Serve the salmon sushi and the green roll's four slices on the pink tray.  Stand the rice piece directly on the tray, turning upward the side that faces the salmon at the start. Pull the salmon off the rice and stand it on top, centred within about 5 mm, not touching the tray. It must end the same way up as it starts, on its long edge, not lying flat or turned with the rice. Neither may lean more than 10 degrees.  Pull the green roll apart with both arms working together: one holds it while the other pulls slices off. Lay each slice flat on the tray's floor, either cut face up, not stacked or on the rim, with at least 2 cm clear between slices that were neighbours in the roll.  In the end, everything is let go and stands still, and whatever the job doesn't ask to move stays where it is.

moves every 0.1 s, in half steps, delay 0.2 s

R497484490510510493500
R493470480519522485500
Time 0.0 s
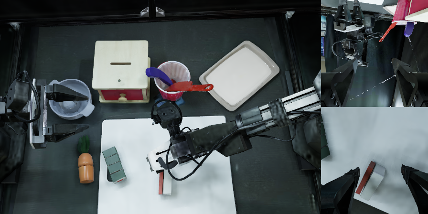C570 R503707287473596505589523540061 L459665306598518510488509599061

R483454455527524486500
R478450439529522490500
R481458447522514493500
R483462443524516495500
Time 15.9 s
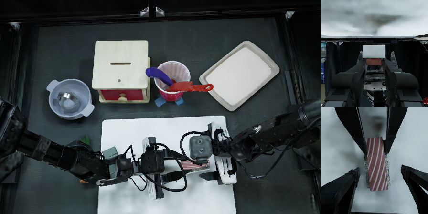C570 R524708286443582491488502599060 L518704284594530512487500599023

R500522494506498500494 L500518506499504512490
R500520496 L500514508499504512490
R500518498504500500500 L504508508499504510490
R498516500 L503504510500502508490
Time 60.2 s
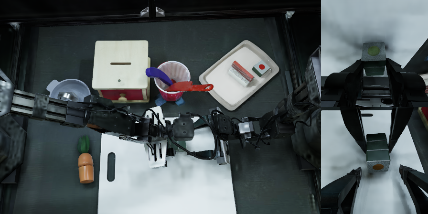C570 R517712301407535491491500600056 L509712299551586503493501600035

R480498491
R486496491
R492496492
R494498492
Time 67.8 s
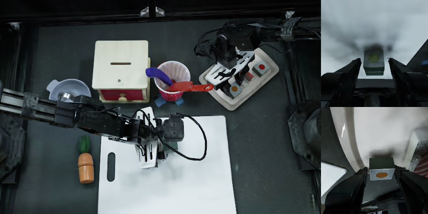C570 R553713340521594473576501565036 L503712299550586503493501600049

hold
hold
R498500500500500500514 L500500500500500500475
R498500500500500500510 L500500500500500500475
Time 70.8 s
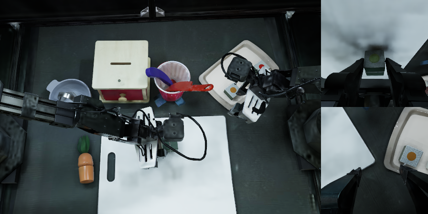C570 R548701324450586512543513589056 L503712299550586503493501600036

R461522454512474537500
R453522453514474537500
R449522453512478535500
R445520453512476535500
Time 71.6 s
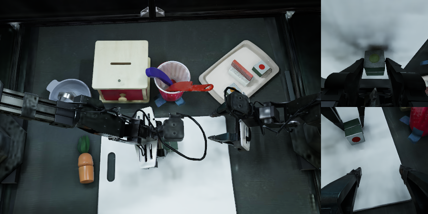C570 R531707309416554502509510599056 L503712299550586503493501600036

R431508454516470533500
R452506467511480523500
R457508479505490512500
R461510486502494506500
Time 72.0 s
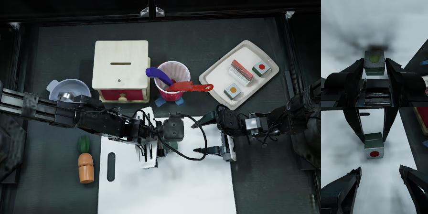C570 R520709302408537492492502600056 L503712299550586503493501600036

R463510488
R469510490
R478508493
R480504493
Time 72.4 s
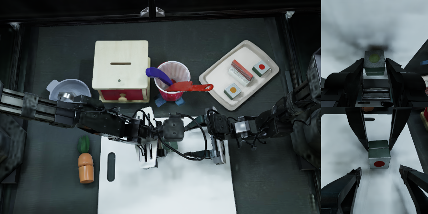C570 R513711300407534489489500599056 L503712299550586503493501600036

R482502493
R482502493
R482502491
R482502495
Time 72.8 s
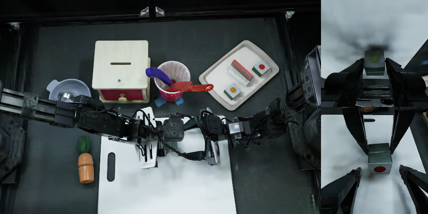C570 R510712300407534489489500599056 L503712299550586503493501600036

R486502493
R490500493
R494498494
R496498494
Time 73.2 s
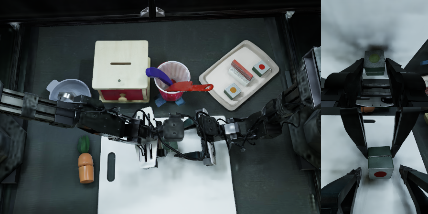C570 R508713300407534489488500599056 L503712299550586503493501600036

R500498494
R498498494
R500498496
R498498496
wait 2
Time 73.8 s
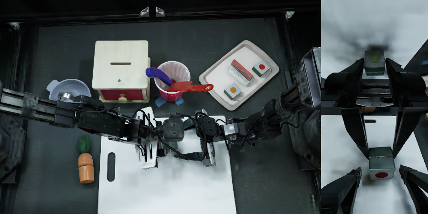C570 R507713299407534489488500599056 L503712299550586503493501600036

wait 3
R500500500500500500469
R502500498500500498469
R500500500500500500481
R500498500500500500490
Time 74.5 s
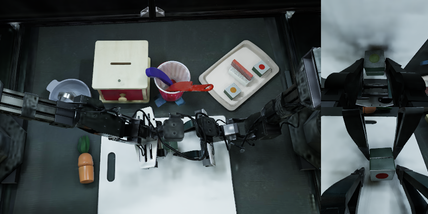C570 R507713299407534489488500599040 L503712299550586503494501600036

R500500500500500500490
R500500498500500500490
R508498500
R516498501
R536492502
R552482505
R569480520497510490490
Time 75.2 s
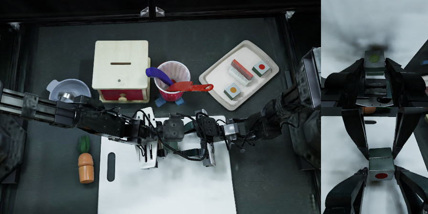C570 R508712299407534489488500599036 L503712298551586503494501600036

R574480534491520483490
R552492529491518485490
R554494533489520481490
R564494544487526477490
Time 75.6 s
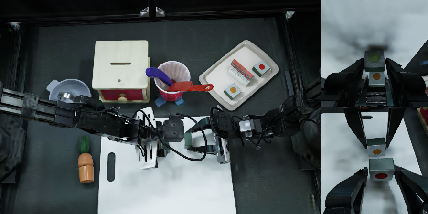C570 R518709301408538492493503600036 L503712298550586503494501600036

R558494539489522479490
R559496546489526477490
R565496552488530473490
R552498541489524479490
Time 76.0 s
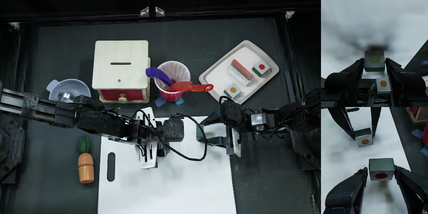C570 R526707307412548500505508600036 L503712298550586503494501600036

R551500545489526477490 L500500500500500500523
R555500551486528473490 L502500500500500498523
R556498563484532465490 L500500500500500500515
R550494567484532463490
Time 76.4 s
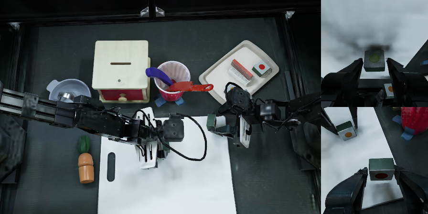C570 R534705314420559509520513597036 L503712298550586503494501600049

R536486566484528463490 L492486500
R526478568482526463490 L488468497
R524476570484524463490 L478440499
R524476568488518463490 L468426496
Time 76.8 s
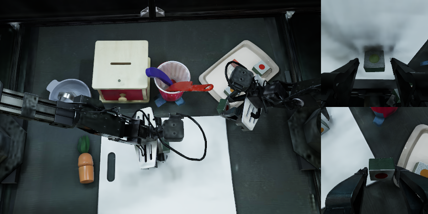C570 R543703324436576515539515591036 L502712299550587503493501600057

R517478555490514471490 L470436496
R513480553489512475490 L462438496
R515484553487510475490 L452438495
R519484557486512473490 L446434495
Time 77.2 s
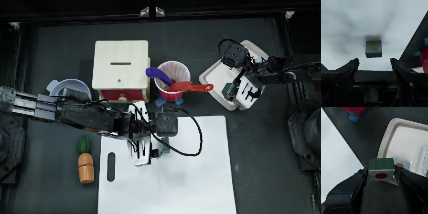C570 R546699334454588514551513585036 L498701299550586503492501600057

R519484557485514475490 L438442492
R519484559485512475490 L432448494
R521486559483512475490 L430452494
R516490543489508483490 L450470495
